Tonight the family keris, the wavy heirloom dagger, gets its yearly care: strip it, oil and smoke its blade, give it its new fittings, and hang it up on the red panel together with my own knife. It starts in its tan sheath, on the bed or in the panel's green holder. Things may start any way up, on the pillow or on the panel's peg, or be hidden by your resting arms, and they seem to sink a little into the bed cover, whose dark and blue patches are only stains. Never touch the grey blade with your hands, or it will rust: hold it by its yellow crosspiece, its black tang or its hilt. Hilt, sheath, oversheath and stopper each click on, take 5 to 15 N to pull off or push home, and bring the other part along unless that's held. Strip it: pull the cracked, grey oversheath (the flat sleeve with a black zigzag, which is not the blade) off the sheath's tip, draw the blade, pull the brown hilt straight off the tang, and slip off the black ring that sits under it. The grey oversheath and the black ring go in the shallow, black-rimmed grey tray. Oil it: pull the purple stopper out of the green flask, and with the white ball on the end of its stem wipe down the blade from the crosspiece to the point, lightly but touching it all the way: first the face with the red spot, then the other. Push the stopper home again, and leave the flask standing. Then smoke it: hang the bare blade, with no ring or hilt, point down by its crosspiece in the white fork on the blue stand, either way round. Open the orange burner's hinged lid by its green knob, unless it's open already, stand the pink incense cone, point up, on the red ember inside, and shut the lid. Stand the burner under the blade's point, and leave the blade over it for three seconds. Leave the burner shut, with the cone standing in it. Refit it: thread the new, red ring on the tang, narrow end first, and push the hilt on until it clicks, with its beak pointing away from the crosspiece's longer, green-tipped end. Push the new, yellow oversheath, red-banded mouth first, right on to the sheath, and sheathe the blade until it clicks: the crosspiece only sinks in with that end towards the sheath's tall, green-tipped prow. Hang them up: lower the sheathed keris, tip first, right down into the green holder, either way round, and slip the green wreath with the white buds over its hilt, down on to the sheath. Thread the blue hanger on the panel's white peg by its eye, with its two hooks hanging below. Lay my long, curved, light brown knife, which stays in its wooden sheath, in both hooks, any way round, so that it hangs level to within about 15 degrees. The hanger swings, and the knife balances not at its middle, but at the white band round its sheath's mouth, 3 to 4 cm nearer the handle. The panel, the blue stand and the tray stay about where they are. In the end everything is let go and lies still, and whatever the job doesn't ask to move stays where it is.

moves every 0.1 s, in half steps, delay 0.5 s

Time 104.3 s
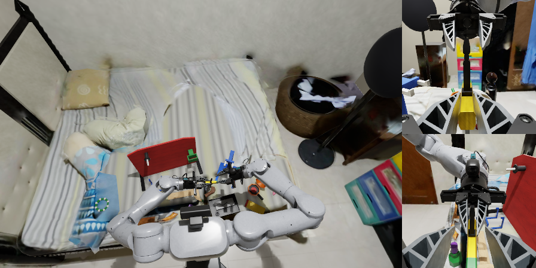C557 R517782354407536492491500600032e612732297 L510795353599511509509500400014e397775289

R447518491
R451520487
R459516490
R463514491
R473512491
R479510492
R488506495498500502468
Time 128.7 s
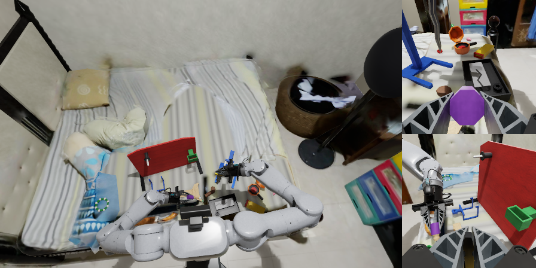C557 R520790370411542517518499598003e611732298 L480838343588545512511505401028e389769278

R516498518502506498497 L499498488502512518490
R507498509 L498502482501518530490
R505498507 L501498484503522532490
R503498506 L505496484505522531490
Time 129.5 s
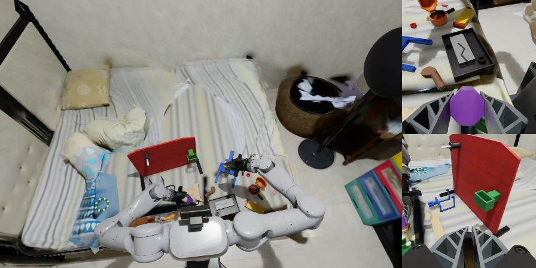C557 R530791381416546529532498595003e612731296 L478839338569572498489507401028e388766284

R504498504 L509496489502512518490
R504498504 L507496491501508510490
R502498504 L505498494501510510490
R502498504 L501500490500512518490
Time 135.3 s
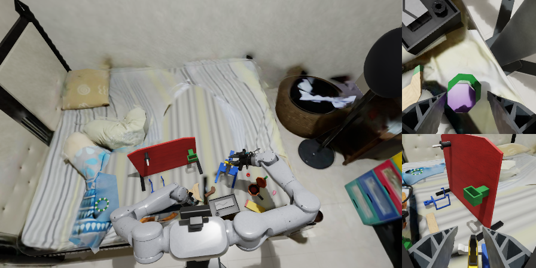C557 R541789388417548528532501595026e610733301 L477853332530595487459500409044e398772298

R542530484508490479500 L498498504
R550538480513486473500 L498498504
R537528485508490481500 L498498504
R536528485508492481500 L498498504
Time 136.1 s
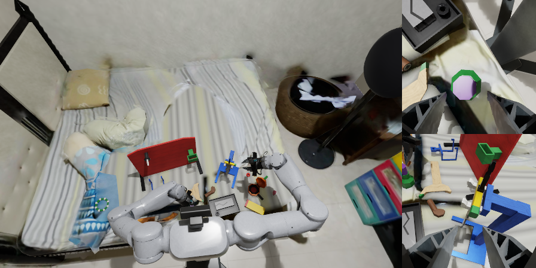C557 R561800381434571525510476596026e613729293 L476851333530595488459501409044e396770298

R532530483508492483500
R544542482512488475500
R534534483508492483500
R534534481506490482500
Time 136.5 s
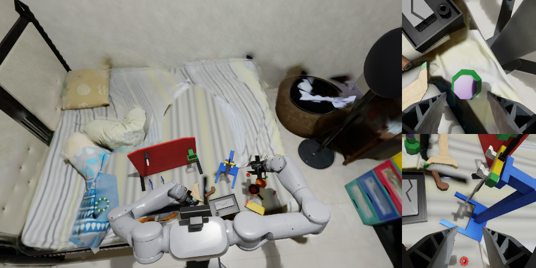C557 R572809377448581526492465594026e613728289 L476851333530595488459501409044e396770298

R544542482510486475500
R534536481508492481500
R532538481508490479500
R544546482513486471500
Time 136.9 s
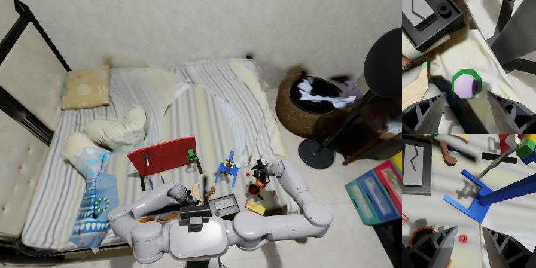C557 R578815375457586528482462591026e614727287 L476851333530595488459501409044e396770298

R528532482506492482500
R528534480506492482500
R542544484513486473500
R528536480506492482500
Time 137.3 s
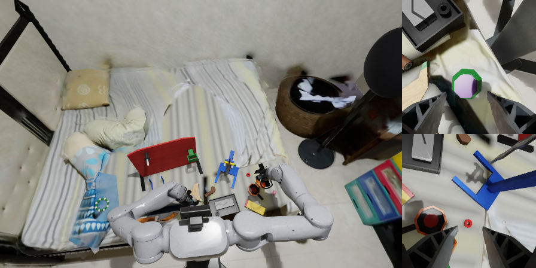C557 R587823372471590533465458584026e614726285 L476851333530595488459501409044e396770298

R528536480506492482500
R539546486512486475500
R528538480506490482500
R526540480506492480500
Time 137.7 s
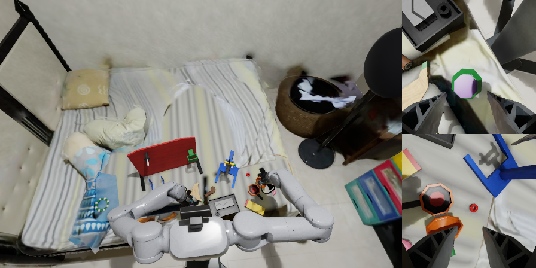C557 R593830370482591537453459578026e614726284 L476851333530595488459501409044e396770298

R539546486513488471500
R522540480506490482500
R522538482506490482500
R537544489513486473500
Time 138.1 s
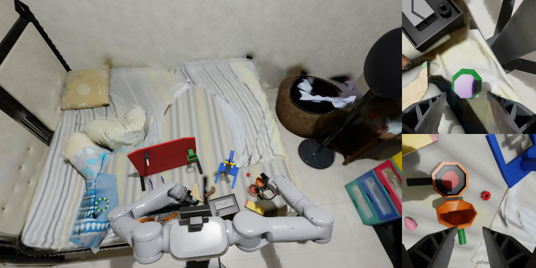C557 R599837366491591541443462573026e614726283 L476851333530595488459501409044e396770298

R542560476511484471500
R542564476509486473500
R530548481506490480500
R528548482506488478508
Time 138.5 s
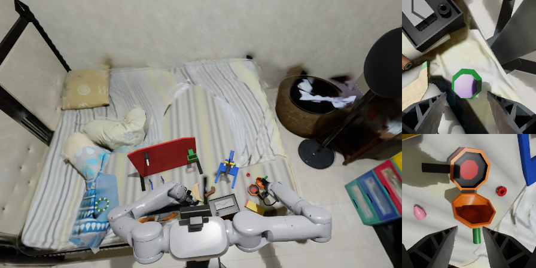C557 R607845365504587550430467563026e614728286 L476851333530595488459501409044e396770298

R538554483511486473508
R526548482506490480500
R520546482506490482500
R525542490510488481500
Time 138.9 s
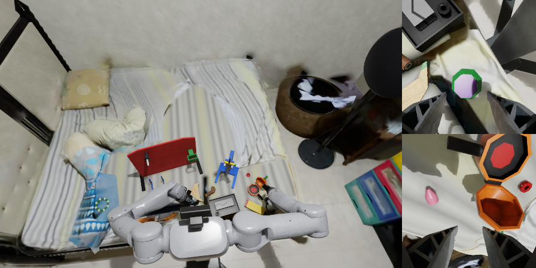C557 R614854361513582556420476555026e613732289 L476851333530595488459501409044e396770298

R524546482506488480500
R511528491503494488500
R509524493503494490507
R512520495505494490507
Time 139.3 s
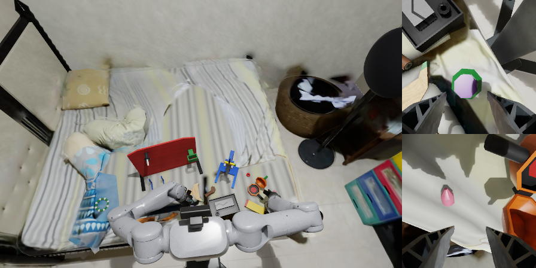C557 R621861360522574563413485547034e611739294 L476851333530595488459501409044e396770298

R513524491503494490505
R509520495503496492500
R506516497503496492500
R506512497503498494500
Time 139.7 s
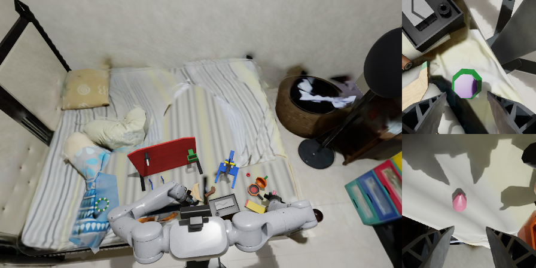C557 R624867358525569567410492542037e609746297 L476851333530595488459501409044e396770298

R504510496500498496500
R506510499500498496500
R506510499503496494500
R504510498503496494500
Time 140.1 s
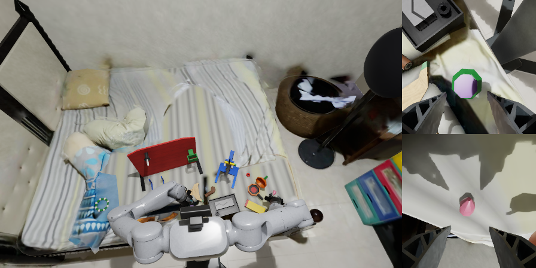C557 R627871357527566570408497539041e607750299 L476851333530595488459501409044e396770298

R502508496
hold
hold
hold
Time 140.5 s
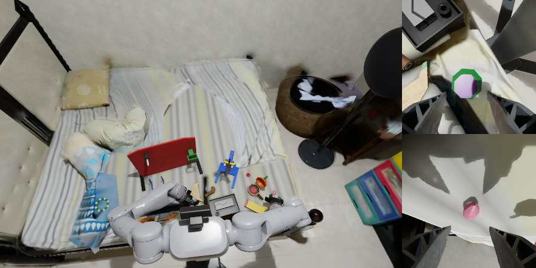C557 R628872356528564571407499537041e606753299 L476851333530595488459501409044e396770298

hold
hold
hold
R501508510498514502500
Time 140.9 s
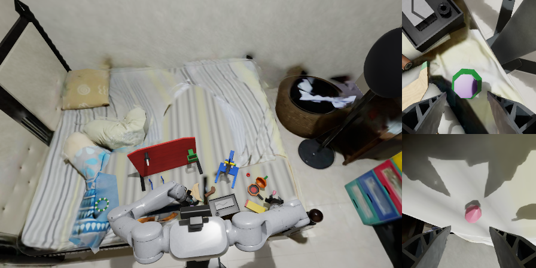C557 R628873356528564572407500536041e605755300 L476851333530595488459501409044e396770298

R500516520496526504500
R495518536498526504500
R497520536498524504500
R503522534500514502500
R507524535
R508520523
R507516513
R501508506500500500460
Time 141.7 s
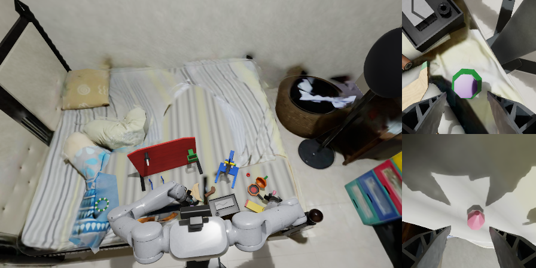C557 R630878360540567563416500554041e602758303 L476851333530595488459501409044e396770298

R500502504500500500460
R498500502500500500472
R500500502500500500479
R500500502500500500479
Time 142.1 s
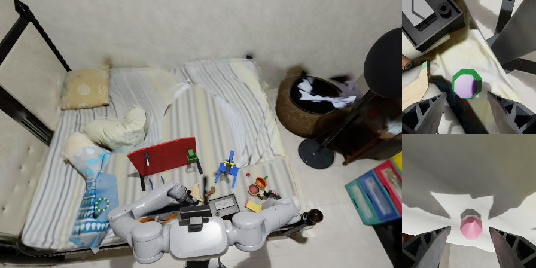C557 R631881364540567563416500554041e599762305 L476851333530595488459501409044e396770298

R500500502500500500479
R500486500
R498470500
R491434491500498504490
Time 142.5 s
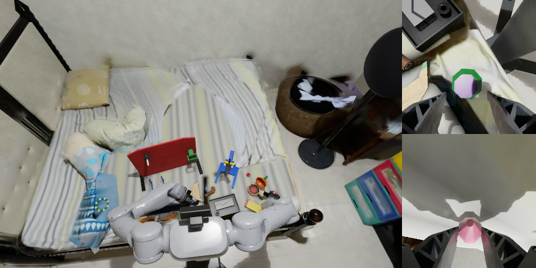C557 R631881364541567563416500554021e599761305 L476851333530595488459501409044e396770298

R482408482501498508490
R465408463503496516490
R444424449504494522490
R438446452504492524490
R441460468502494522490
R440468476500494520490
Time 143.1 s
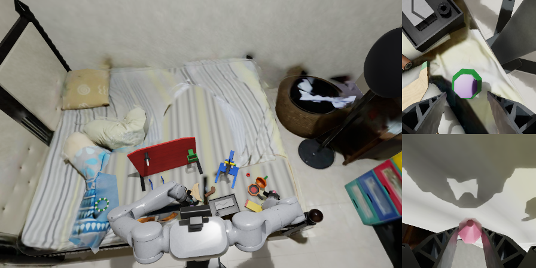C557 R628871362537568563415498552021e604753302 L476851333530595488459501409044e396770298

R463480487508526541490
R490490497509532535490
R504494502512546541490
R500498500517566560490
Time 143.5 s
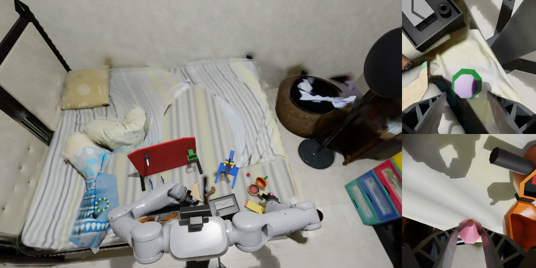C557 R614860353521572566414482547021e612739293 L476851333530595488459501409044e396770298

R502498500512546541490
R502498498512548543490
R502498500516570564490
R502498502519580572490
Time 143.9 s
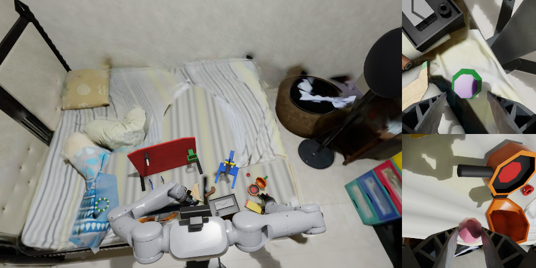C557 R611858352517573566434458563021e613736291 L476851333530595488459501409044e396770298

R504498500519580572490
R502498500520578570490
R502498500520578570490
R502498500519578572490
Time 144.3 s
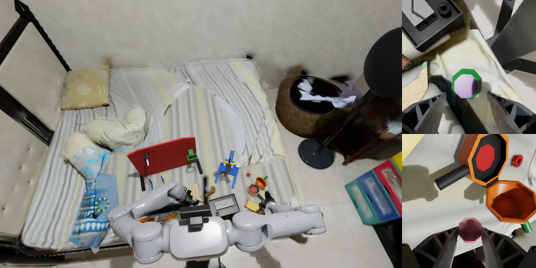C557 R610858352517573566500433574021e613736290 L476851333530595488459501409044e396770298

R500498502519578572490
R500498502519578572490
R471502513510540549490
R441506525502502526490
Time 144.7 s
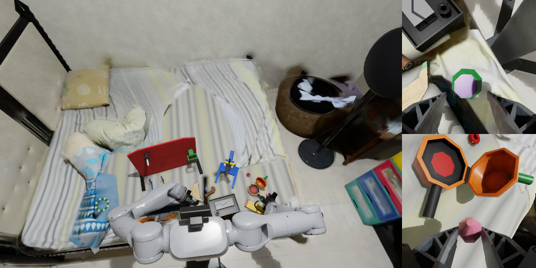C557 R611858352517573566572445542021e613736290 L476851333530595488459501409044e396770298

R427508533500492522490
R447504525503494516490
R453510532503494514490
R457518536501494514490
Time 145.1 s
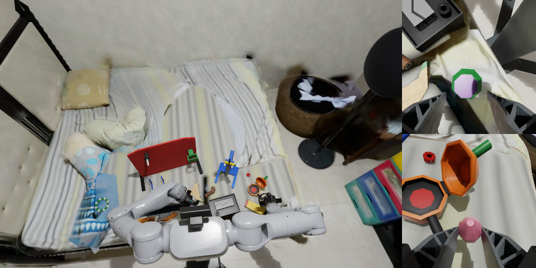C557 R609858352515573566597477502021e612737290 L476851333530595488459501409044e396770298

R454518540501494514490
R463516533501496510490
R474510524499498508490
R486510521
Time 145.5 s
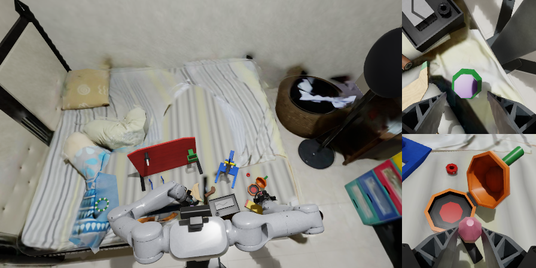C557 R598860357503574567599489507021e612739292 L476851333530595488459501409044e396770298

R500512522
R502512520502498502490
R501510516
R503506512
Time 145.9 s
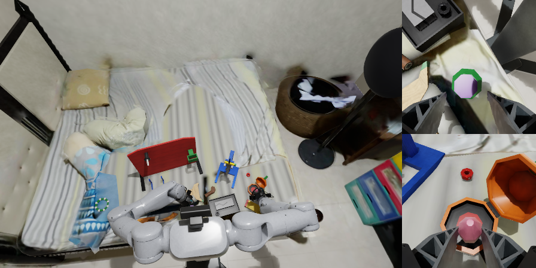C557 R591864363496575566599497510021e610743295 L476851333530595488459501409044e396770298

R501506510
R499506510
R499506510
R499506510500498502490
